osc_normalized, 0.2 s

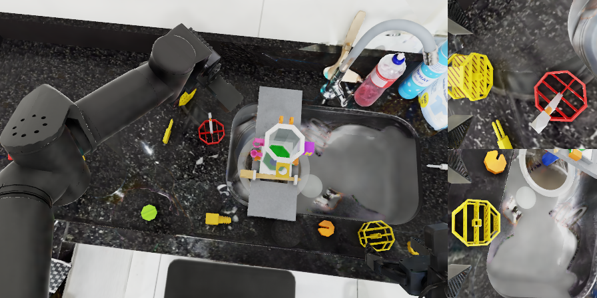R 237 -331 64, 48 12 -87, 24 -97 0, 100. L 578 196 66, 16 21 -96, -81 58 -1, 101. Camera 160 48 884, 31 4 -95, 12 -99 0

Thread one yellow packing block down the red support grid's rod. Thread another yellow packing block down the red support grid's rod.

[0.031, 0.015, -0.053, -0.003, 0.020, 0.002, -0.62, -0.001, 0.015, -0.065, 0.010, -0.005, -0.012, -0.63]
